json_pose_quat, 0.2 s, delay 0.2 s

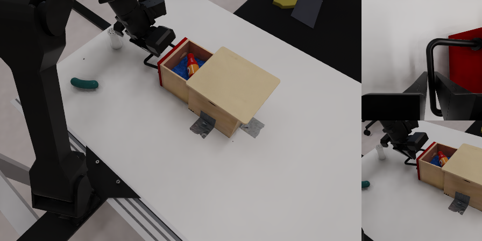R 383 144 46, 20 -30 -93, -6 -95 30, 7. Camera 82 -207 539, 34 30 -89, 65 -76 0
{"arm": {"position": [0.383, 0.144, 0.046], "rotation": [0.153, 0.983, -0.016, 0.102], "gripper": 0.007}}

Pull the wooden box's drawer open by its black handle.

{"arm": {"position": [0.383, 0.149, 0.046], "rotation": [0.146, 0.984, -0.016, 0.104], "gripper": 0.000}}
